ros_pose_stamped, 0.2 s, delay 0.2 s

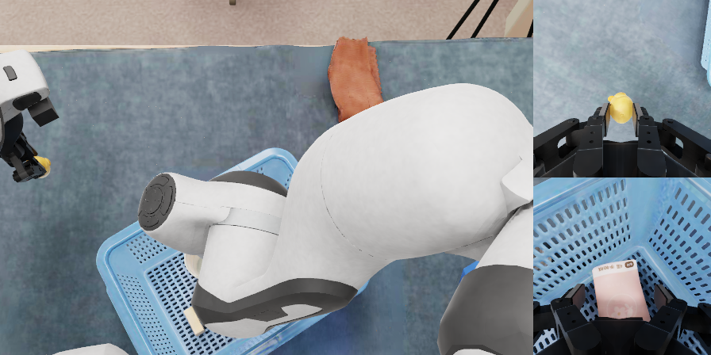R 261 6 28, 3 -50 -86, -100 -6 0, 77. L 329 399 175, 0 0 -100, -78 -63 0, 25. Camera 81 20 891, 35 5 -94, 13 -99 0
right_pose: {position: {x: 0.2608, y: 0.0056, z: 0.0280}, orientation: {x: 0.701, y: -0.663, z: 0.191, w: 0.178}}
right_gripper: {position: 0.0770}
left_pose: {position: {x: 0.3289, y: 0.3988, z: 0.1752}, orientation: {x: 0.902, y: -0.432, z: -0.002, w: 0.001}}
left_gripper: {position: 0.0253}

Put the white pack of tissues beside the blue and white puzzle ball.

right_pose: {position: {x: 0.2609, y: 0.0063, z: 0.0280}, orientation: {x: 0.702, y: -0.664, z: 0.190, w: 0.176}}
right_gripper: {position: 0.0349}
left_pose: {position: {x: 0.3290, y: 0.3988, z: 0.1750}, orientation: {x: 0.902, y: -0.433, z: -0.002, w: 0.001}}
left_gripper: {position: 0.0002}
